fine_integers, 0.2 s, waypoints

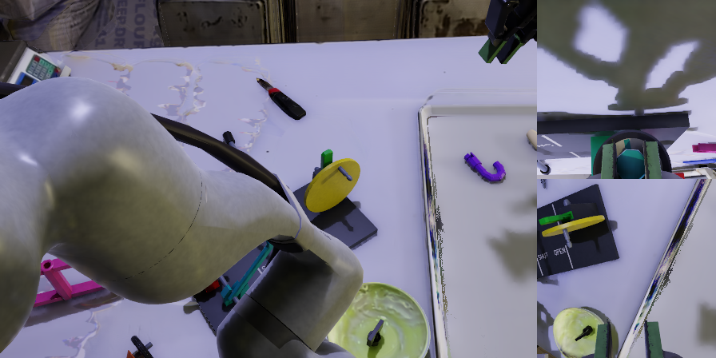R 626 -202 340, -3 41 -91, 36 -85 -39, 23. L 339 151 43, 55 46 -70, -63 78 2, 19. Camera -8 13 846, 62 13 -78, 9 -99 -9
62619,-20171,33961,-26699,-5049,-679,2346,33880,15055,4335,-7810,22442,3489,1927

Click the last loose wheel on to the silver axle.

62623,-20184,33985,-26695,-5072,-682,2365,34365,14657,4235,-7719,22557,3363,0
